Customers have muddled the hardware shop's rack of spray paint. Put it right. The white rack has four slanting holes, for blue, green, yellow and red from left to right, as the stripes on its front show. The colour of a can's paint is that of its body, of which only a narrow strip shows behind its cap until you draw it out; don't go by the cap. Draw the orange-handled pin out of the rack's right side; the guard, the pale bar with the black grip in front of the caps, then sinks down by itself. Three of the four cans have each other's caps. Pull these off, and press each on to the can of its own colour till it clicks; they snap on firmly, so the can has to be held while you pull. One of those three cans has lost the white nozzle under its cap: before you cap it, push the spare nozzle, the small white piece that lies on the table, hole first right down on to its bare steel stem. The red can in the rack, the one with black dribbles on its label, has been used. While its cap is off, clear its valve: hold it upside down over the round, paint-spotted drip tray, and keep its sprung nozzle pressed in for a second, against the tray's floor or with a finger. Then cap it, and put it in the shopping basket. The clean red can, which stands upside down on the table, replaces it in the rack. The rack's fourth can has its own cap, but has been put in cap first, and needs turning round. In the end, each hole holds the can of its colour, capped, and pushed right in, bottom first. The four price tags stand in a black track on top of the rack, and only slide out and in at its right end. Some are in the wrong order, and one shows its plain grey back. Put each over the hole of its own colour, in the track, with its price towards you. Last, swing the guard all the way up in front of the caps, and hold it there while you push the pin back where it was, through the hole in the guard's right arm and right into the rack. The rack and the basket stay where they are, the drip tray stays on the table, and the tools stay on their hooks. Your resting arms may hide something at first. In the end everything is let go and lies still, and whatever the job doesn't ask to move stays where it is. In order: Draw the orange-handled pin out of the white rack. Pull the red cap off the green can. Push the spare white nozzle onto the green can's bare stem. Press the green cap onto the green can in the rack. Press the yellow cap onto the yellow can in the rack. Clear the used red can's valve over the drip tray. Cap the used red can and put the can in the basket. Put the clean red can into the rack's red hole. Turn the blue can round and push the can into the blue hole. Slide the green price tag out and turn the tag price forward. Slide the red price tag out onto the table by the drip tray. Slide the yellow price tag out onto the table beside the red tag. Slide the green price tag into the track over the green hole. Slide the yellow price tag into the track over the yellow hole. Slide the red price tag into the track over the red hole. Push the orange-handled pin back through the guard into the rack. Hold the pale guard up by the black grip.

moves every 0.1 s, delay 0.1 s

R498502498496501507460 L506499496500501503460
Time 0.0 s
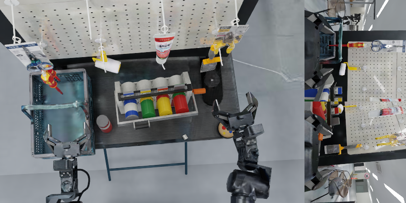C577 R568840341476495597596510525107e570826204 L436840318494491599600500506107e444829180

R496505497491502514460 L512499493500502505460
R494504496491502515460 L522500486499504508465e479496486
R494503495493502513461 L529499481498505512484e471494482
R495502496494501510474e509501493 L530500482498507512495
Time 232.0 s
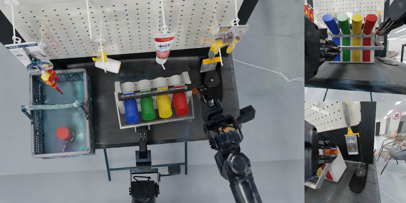C577 R546858345467541585506591458018e583820217 L496882315495508600500600492016e461822213

R522500504 L502474489
R525500504e517493504 L503468487
R515499503e513494503 L503464490
R507499501 L502463493
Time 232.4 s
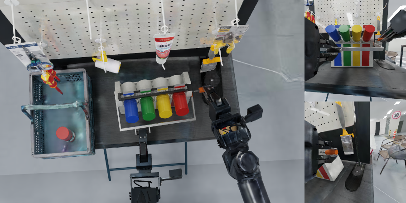C577 R553858346467541585506591458018e587818217 L496871310495509599500600491016e451823210

L501463498
L501466501
L501475502
L501479504
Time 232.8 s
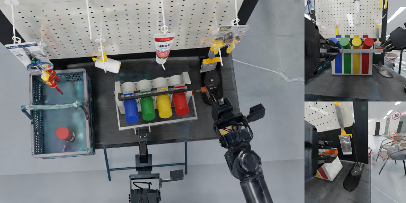C577 R554858347467541585507591458018e588817218 L496858309495509599500600491016e445822212

L500481505
L500481505
L500484505
L500489503
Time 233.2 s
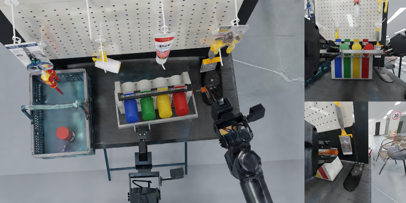C577 R553858347467541585506591458018e588817218 L496852310495509599500600491016e442820215

L500491503
Re505497502 L500491503
Re505497502 L500490504
R501499501 L500490504e500501498
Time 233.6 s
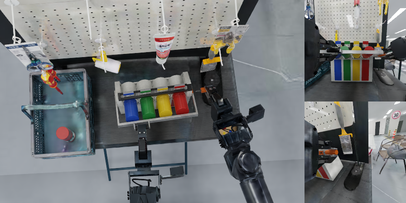C577 R553859346467542585506590458018e589817218 L496849311495509599500600491016e442819216

R501498502 L500491504e500502497
L500496502
L501498501
L501498501
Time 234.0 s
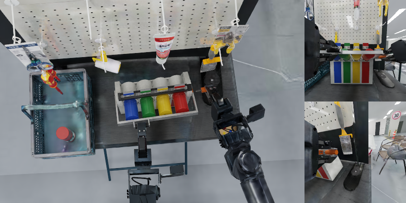C577 R553858346467541585506591458018e590817218 L496847312495509599500600491016e441820216

L500498501
L500498501
L501498501
L501498501
L500498501
L500498501
L501498501
L501498501
L500498501
L500498501
L501498501
R497500499 L501498501
R493500499 L500498501
R489500498 L500498501
R487500498 L501498501
R488500498 L501498501
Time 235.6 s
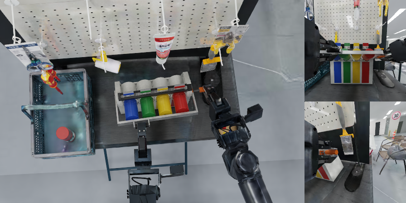C577 R551858346467541585506591458018e589817218 L496847312495509599500600491016e441820216

R490500498 L500498501
R490499498 L500498501
R487499498 L500498501
R485499497 L500498501
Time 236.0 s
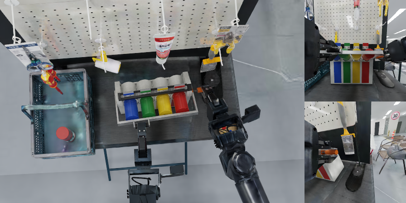C577 R550858346468542585506591458018e588818218 L496847312495509599500600491016e441820216

R483499497 L500498501
R491500498 L500498501
R496500499e504498501
R497500499e504498501
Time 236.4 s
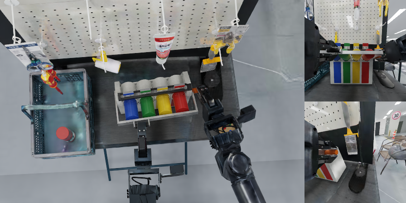C577 R546858346467541585506591458018e586818218 L496847312495509599500600491016e441820216

R497500499
R497500499
R497500499
R497500499
R497500499
R497500499
R497500499
R497500499
R498500499
R498500499
R498500499
R498500499500499501521
R498500499500499501521
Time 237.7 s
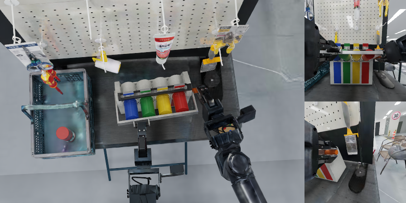C577 R546858346468541585506591458018e587818218 L496846312495509600500600491016e441819216

R499500500500500500517
R506500502500502500505
R506500502
R506500502
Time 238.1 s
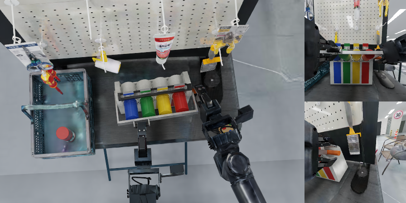C577 R544858345465541584507591458037e587818218 L496846312495509600500600491016e441819216

R506500502
R507500502 L500500500500500500519
R506500502 L500500500500500500519
R504500501 L500501499500500500513
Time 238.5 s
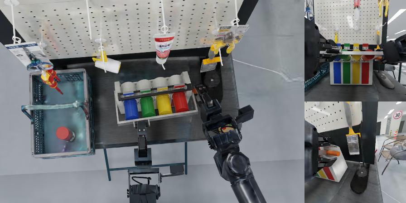C577 R544858345466541584506591458037e587818218 L496846312495508600500600492025e441819216

R504500501
R504501501
R504500501
R504500501
R506498496
R507496492
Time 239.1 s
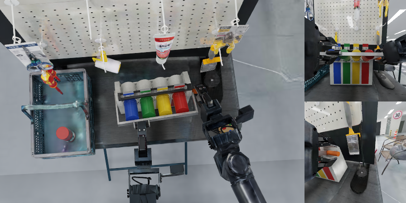C577 R544858345466541584506591458037e587818217 L496846312495508600500600492033e441820216

R512492482 L500500495
R515489473 L500499490
R517489469 L501499478
R516491471 L501500471
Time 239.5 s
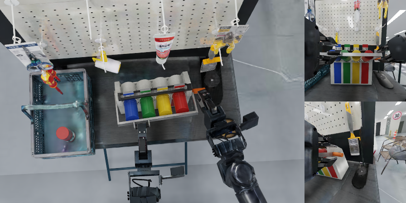C577 R547853337466541585506591459037e592819210 L496845309495508600501600492033e441820215

R513495479 L502502476e498508483
R509498488 L501502481e499508483
R507499493 L499504482
R506498496 L500502484
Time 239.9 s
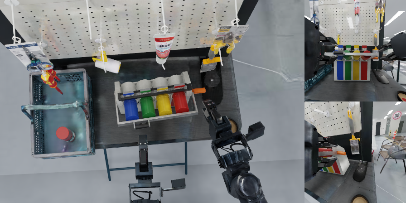C577 R550851330466541585506591458037e596820203 L497844301495508600500600492033e440822210

R506499497 L500501487
R505499498 L500501490
R505499498 L499501491e501506485
R505499499 L500501492e502507482
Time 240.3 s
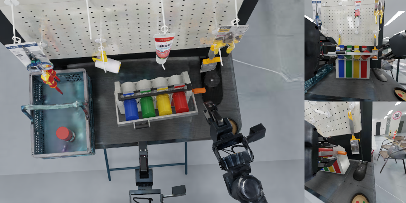C577 R551850328466541584506591458037e597820201 L497844296495507600501600493033e440823207

R504500500 L498506491
R504500501 L499503492
R504500501 L500500494
R504500501 L500501496e501503489
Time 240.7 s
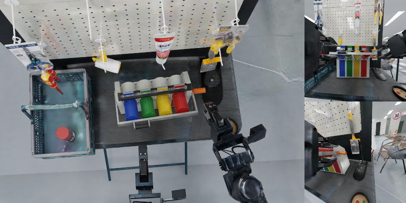C577 R551850328466541584506591458037e598820201 L497844293495508600501600492033e440825202

R504500501 L500501498e501503490
R503500501 L498505498
L499502500
hold
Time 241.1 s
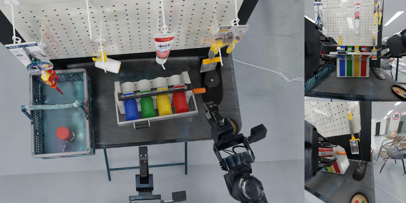C577 R551850328466541585506591458037e598820201 L497844292495508600500600492033e440826200

hold
hold
hold
hold
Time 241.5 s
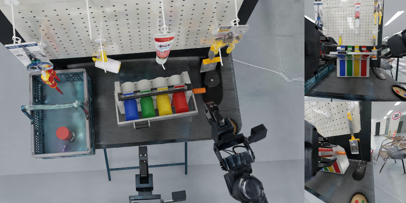C577 R552850328466541585506591458037e598820201 L497844292495508600500600492033e440826200

hold
hold
hold
hold
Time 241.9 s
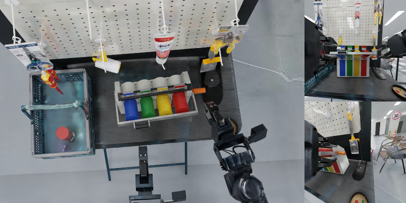C577 R552850328466541585506591458037e598820201 L497844292495508600500600492033e440826200

hold
hold
hold
hold
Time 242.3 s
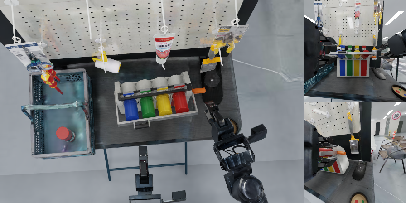C577 R552850328466541585506591458037e598820201 L497844292495508600500600492033e440826200

done
